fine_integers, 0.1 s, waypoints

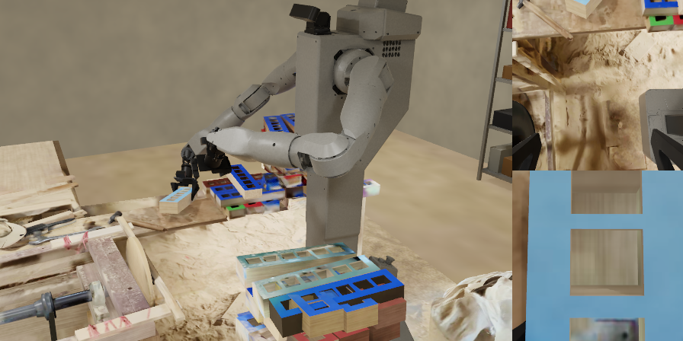R 478 -580 820, 29 53 -80, 87 -49 -1, 80. L 503 -5 1137, 2 -63 -78, -100 -1 -2, 89. Camera 955 1766 1819, -32 -88 -34, -94 34 0
47836,-57989,81961,-23314,-13623,-7720,7972,50282,-465,113727,18347,-18399,6702,8932

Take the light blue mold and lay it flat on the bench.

47523,-58288,81473,-23385,-13646,-7565,6344,50306,-486,113851,18376,-18414,6596,9000
